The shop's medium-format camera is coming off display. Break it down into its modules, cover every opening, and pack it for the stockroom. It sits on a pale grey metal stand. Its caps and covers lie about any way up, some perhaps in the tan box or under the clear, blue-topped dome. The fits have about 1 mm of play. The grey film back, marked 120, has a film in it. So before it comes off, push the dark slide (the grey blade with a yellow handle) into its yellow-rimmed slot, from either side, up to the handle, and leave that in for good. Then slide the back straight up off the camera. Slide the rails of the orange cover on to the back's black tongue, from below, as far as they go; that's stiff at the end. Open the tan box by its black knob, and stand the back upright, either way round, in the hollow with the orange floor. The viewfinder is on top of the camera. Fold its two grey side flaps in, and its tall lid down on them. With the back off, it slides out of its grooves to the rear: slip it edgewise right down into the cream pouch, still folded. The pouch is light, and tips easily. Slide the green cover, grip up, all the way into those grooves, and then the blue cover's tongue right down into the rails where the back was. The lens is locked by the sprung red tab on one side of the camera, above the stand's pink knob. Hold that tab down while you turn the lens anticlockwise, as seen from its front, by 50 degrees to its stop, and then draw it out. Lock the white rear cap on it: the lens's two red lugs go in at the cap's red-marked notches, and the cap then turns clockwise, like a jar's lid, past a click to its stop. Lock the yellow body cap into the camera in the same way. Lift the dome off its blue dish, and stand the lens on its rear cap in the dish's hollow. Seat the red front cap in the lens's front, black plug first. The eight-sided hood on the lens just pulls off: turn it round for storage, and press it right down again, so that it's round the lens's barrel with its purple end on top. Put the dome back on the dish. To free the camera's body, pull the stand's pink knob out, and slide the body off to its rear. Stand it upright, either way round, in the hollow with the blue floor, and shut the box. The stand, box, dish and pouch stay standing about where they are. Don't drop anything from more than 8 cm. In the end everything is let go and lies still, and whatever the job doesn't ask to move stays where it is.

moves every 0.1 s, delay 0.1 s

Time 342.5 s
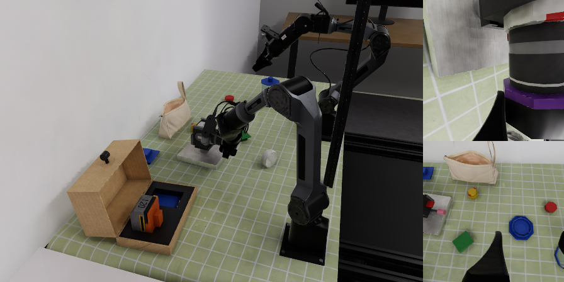C531 R546632597438576521534502594069 L520666522505565576533428560061

R498493500501499503500
R498493499500499503500
R498493500501499503500
R498493500501500503500
R498493500501500503500
R498493500500500503500
R498493500501499503500
R498493500501499503500
R497493499501499503500
R497493499501499503500
R498493499500499503500
R498493500500500503500
R498493500501499503500
R498493500501499503500
R498493500501499503500
R498493500501499503500
R498493500501500503500
R498493500501500503500
R498494500500500503500
R498494500501500503500
R498494499501499503500
R498493500500500503500
R498493500501500503500 L506500498
R498494500500500503500 L513501495
R498494500500500503500 L519499491499502501490
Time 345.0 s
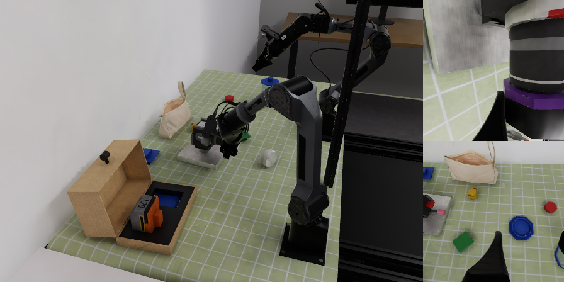C531 R545632597438576521534502594069 L520666522505565576532427561061

R498494500501499503500 L523498489498505503490
R498494500501500503500 L520501486495511507490
R498494500501500503500 L518506483492516511490
R498494500500500503500 L515510481490519513490
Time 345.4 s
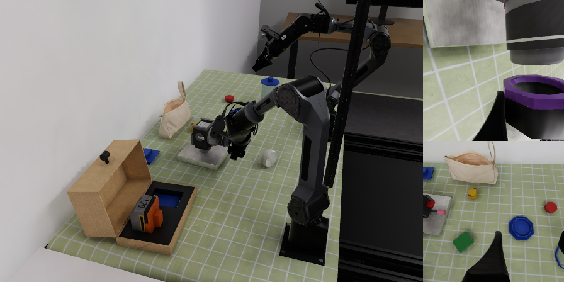C531 R545632596438576521534502594069 L528665517507568573539430560061

R498494500501500503500 L514512479489521513490
R498494500501499503500 L512512477488521513490
R498494500500500503500 L511511476488521513490
R498494500500500503500 L509511475488520513490
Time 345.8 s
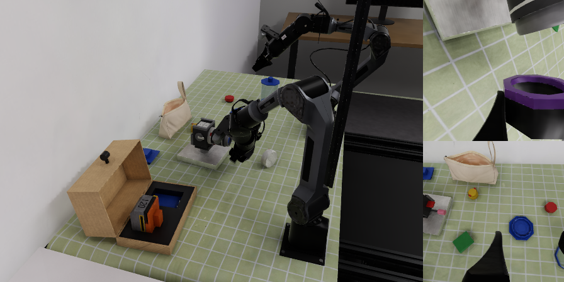C531 R545631596438576521534502594069 L532669511512577563561444557061

R498494500501500503500 L507510474488520513490
R498494500501500503500 L504510474487520513490
R498494500 L501509473487520513490
R498494500 L498508473487519514490
